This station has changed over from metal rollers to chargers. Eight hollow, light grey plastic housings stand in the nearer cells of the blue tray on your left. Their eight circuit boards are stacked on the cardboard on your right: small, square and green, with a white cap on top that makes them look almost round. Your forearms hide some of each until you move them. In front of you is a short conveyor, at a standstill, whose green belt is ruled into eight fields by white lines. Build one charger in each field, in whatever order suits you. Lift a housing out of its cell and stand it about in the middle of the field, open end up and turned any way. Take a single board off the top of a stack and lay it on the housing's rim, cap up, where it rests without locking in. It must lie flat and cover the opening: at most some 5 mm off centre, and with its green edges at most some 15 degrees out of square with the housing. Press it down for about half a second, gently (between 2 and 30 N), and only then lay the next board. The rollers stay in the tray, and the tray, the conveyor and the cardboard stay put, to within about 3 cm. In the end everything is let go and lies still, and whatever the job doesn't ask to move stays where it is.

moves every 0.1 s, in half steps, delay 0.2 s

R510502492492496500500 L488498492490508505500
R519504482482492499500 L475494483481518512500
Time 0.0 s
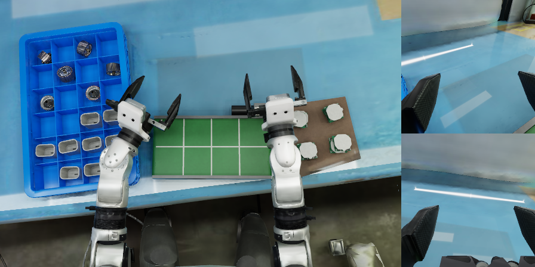C579 R530683316485504599598487515085e539687224 L474688309545508589589495455085e449685223

R539506466464484497500 L452490467464532524500
R556510454453478495500 L438488455453542533500
R567514442443472494500 L428488445448548539500
R566516436439472493500 L424494441447548541500
R568512435439470490500 L422502440450548546500
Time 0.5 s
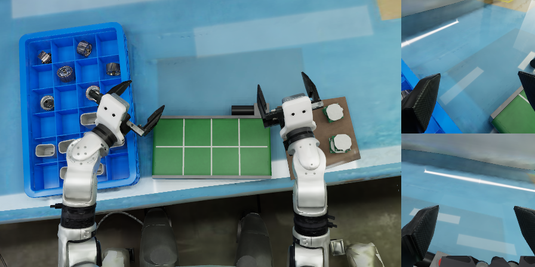C579 R536684310475525594595488529085e548684224 L465686304558535574578500438085e437677226

R568514435439470487500 L417508440453546552500
R572514436440470483500 L412514442460546558500
R571516434440472480500 L407518442465548562500
R568516437445472480500 L408520443472546564500
R565514440449474478500 L408520446476544565500
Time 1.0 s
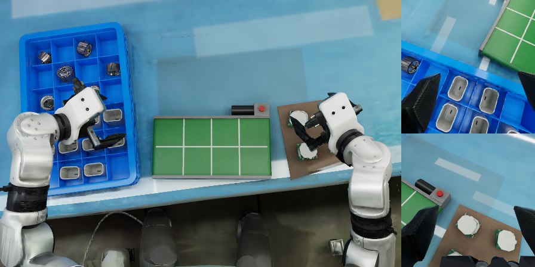C579 R551686297462566565583494555085e568668226 L450684292557576531548500412085e424656233

R553510457464480480500 L424516458485534552500e490456496
R545506468474486484500 L439510472492526541500e490460493
R530502484488496492500 L462504485497512521500
R524494497 L486500495499504507500
R516490504 L493492505
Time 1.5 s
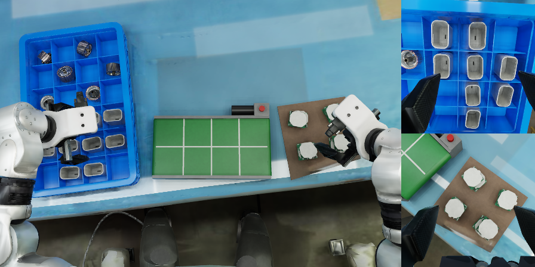C579 R560689286462586533570503571085e574654227 L436688282528596505519500402085e422647234

R517490505503506497500 L492488509504496498500
R517488505504506498500 L492486509507494498500
R517488505504506498500 L492486509506494500500
R512488505 L496488507504496498500
R507492504 L496494504
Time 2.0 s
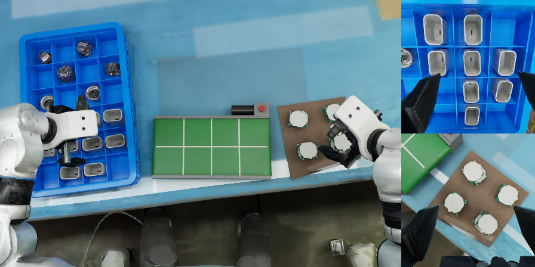C579 R561689285464587532570503571085e575653227 L435689281526597504517500401085e422646234

R504496501 L497496503
hold
hold
hold
hold
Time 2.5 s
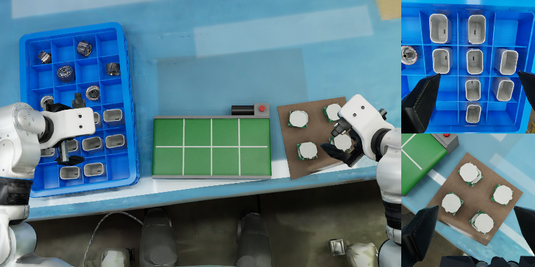C579 R562688286464587534571502570085e575652226 L434687282526596506519501402085e422646234

L514510502
L528520502
L551536503501500496460
L562548503501500490460
L558544502501500487465e506514508
L545534501501500487484e505506507
L524522497498500493494
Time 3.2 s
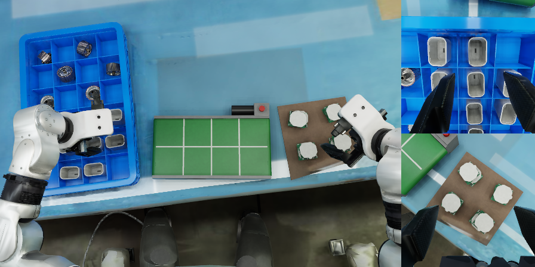C579 R563688286464587534571502570085e575652226 L445694284532595508517502402042e423649235

L513512498
L506504497
hold
hold
hold
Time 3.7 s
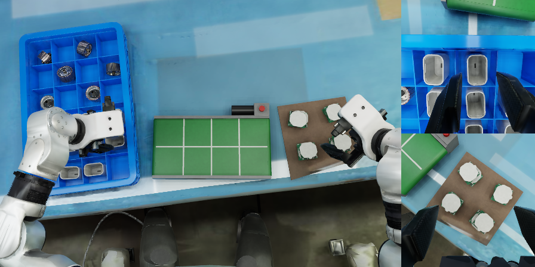C579 R563688286464587534571502570085e575652226 L447696284534594507517502402036e424650236

hold
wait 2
L499510501
L499518501
L499528501
L499536499
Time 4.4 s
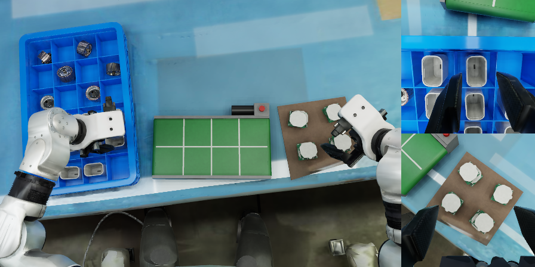C579 R563688286464587534571502570085e575652226 L448697284534594507518501402036e424650236

L499536499
L496534499
L496524499
L496518499
L496512499
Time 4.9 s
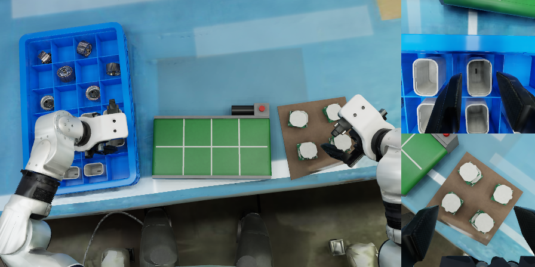C579 R563688286464587534571502570085e575652226 L448703284535593507518501402036e425653236

L496510496
L496508496
L497506497
L497504497
L497504497
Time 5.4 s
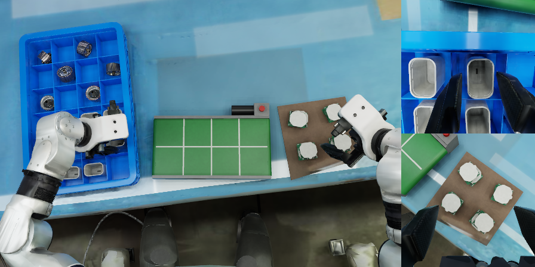C579 R563688286464587534571502570085e575652226 L448704284535593508518501402036e425653236

L499504499
hold
L499502499500500500481
L499502499499500499481
L500502500499500499490
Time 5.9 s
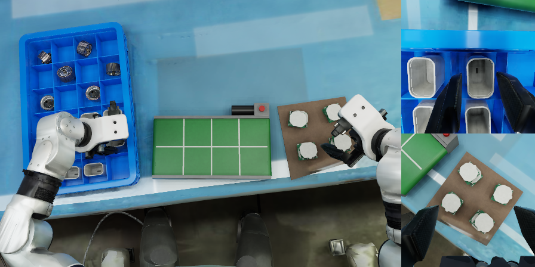C579 R563688286464587534571502570085e575652226 L448704284534594507518501402032e425653236

L500502500500498500492
L500490500500498500492
L500480500500500500492
L500458500
L503438503
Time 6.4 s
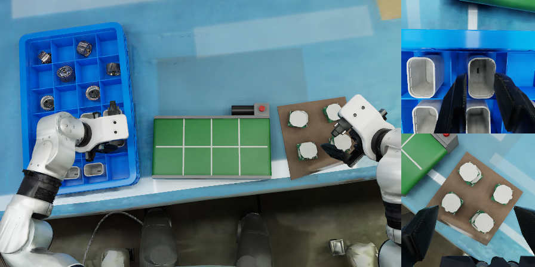C579 R563688286464587534571502570085e575652226 L447704283534594507518501402027e425653236

L502424504
L503422503
L504438501
L504456501
L504476501e497476500
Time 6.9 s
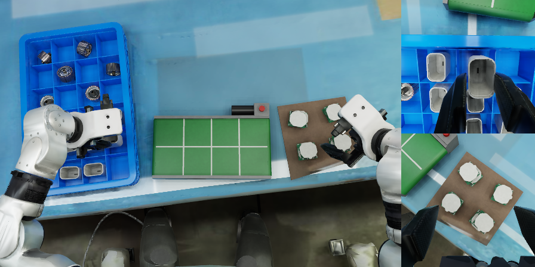C579 R563688286464587534571502570085e575652226 L447692284533594507517501401027e424648236

L503484503e499480501
L501496499
L503500497
L503496500
L501496501
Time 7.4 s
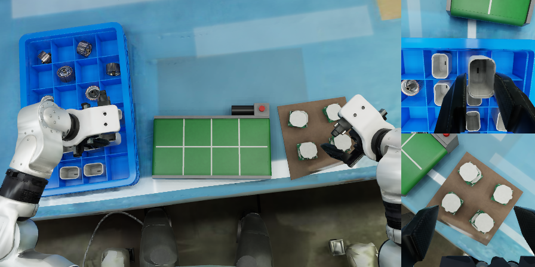C579 R563688286464587534571502570085e575652226 L447688284534594507518501402027e423644236

hold
hold
hold
hold
hold
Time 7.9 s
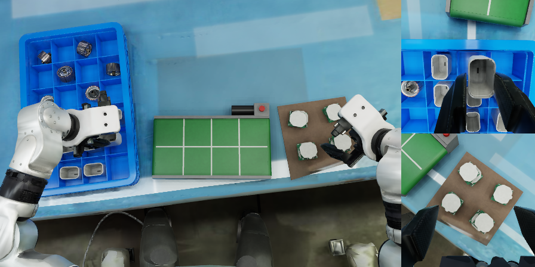C579 R563688286464587534571502570085e575652227 L448688284535594507517501401027e424644236

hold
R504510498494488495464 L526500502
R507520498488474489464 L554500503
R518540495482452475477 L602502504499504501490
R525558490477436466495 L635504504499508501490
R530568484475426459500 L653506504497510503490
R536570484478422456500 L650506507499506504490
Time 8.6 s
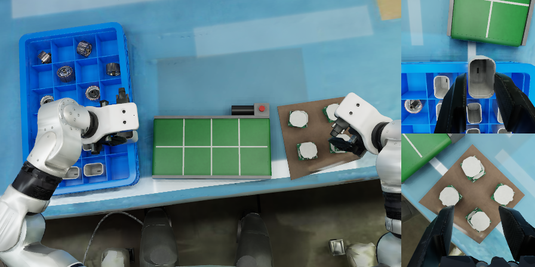C579 R564690286466591523557501582050e573651230 L460687285536593506515501401027e428645241

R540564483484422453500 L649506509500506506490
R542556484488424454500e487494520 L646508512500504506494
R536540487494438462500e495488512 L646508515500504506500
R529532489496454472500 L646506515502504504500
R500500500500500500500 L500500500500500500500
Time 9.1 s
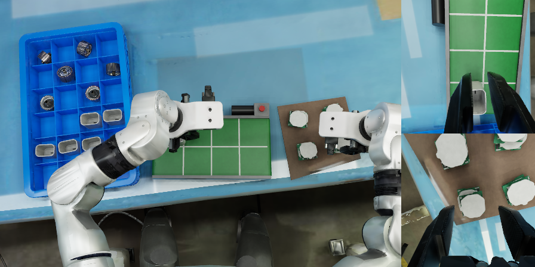C579 R571703284494600499502501600050e569652237 L501687285537593501504499400017e449647256

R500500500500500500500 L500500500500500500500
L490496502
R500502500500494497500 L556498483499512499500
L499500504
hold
